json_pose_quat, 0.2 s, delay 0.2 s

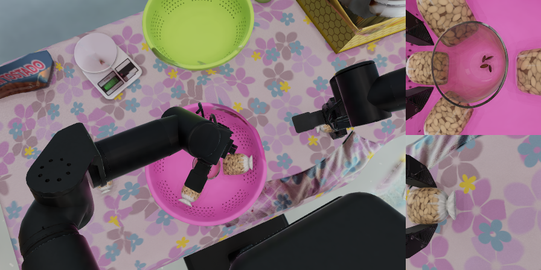R 231 -392 36, -4 -24 -97, 99 -15 0, 58. L 311 -44 44, 13 -17 -98, 76 64 -1, 66. Camera 196 57 951, 17 -7 -98, -38 -92 0
{"right": {"position": [0.231, -0.392, 0.036], "rotation": [0.081, 0.752, 0.648, -0.095], "gripper": 0.058}, "left": {"position": [0.311, -0.044, 0.044], "rotation": [0.097, 0.418, 0.902, -0.051], "gripper": 0.066}}

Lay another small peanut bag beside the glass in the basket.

{"right": {"position": [0.232, -0.391, 0.062], "rotation": [0.080, 0.752, 0.647, -0.095], "gripper": 0.043}, "left": {"position": [0.315, -0.044, 0.068], "rotation": [0.101, 0.418, 0.901, -0.050]}}
